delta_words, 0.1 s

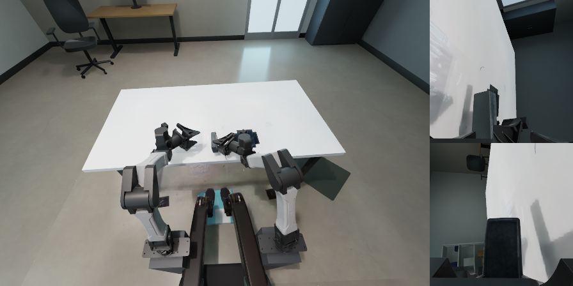R -15 742 592, -72 23 66, 21 97 -11, 42. L -109 674 586, 63 23 74, 30 -95 4, 74. Camera 810, -2 78 63, 100 2 0

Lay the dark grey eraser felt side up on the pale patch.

R left 1 up 50 away 9 tipaway 6 cw 1 tipleft 10 close 42 L right 13 down 1 away 7 tipaway 1 cw 1 tipright 6
